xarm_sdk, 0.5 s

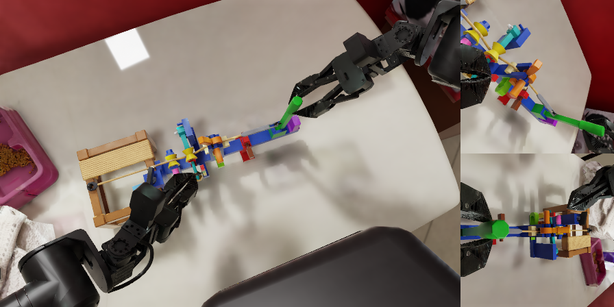R 390 -204 223, 0 76 -65, 100 1 1, 22. L 322 69 184, 51 -61 -61, -76 -65 2, 0. Camera 168 29 942, 23 -8 -97, -33 -94 0
right.set_servo_cartesian([390.4, -204.1, 223.4, 179.4, -49.7, 91.0])
right.set_gripper_position(197)
left.set_servo_cartesian([322.1, 68.8, 183.5, 178.3, -52.5, -48.3])
left.set_gripper_position(0)

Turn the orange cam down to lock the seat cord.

right.set_servo_cartesian([390.8, -212.7, 221.1, 179.9, -53.0, 90.2])
right.set_gripper_position(0)
left.set_servo_cartesian([364.0, 74.4, 207.2, 180.1, -52.2, -71.3])
